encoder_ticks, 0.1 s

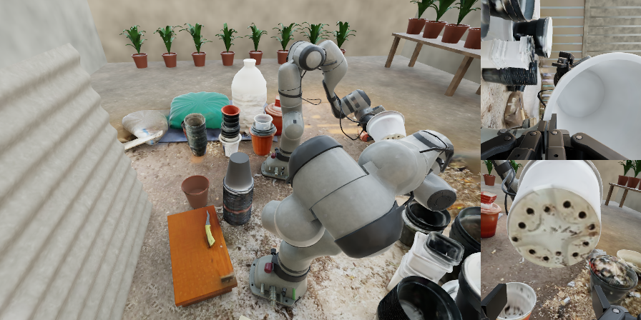R joints 72 -37 -42 -153 79 147 -132, 368 14 386, 10 96 -28, 98 -5 18, 88. L joints 0 -12 17 -150 -75 79 48, 368 166 388, -2 -100 3, 0 3 100, 4. Camera -121 -803 932, -11 79 -60, 99 14 0
2863,1631,1574,309,2952,3715,543,88,2052,1914,2240,345,1198,2949,2598,4

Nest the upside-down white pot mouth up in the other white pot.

2787,1602,1650,269,2817,3731,681,88,2072,1899,2248,379,1291,2959,2591,0
